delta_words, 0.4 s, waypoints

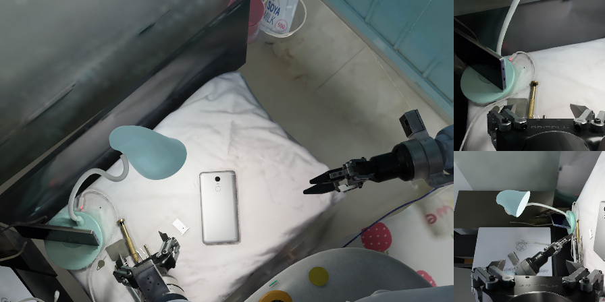R 146 1162 226, -97 0 -25, 0 100 0, 96. L -173 1301 138, -32 77 54, 86 0 51, 88. Camera 1352, 0 97 25, 100 0 0

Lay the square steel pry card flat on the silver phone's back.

R right 0 tipaway 0 close 1 L left 35 down 19 near 11 tipaway 1 ccw 3 tipleft 1 open 1
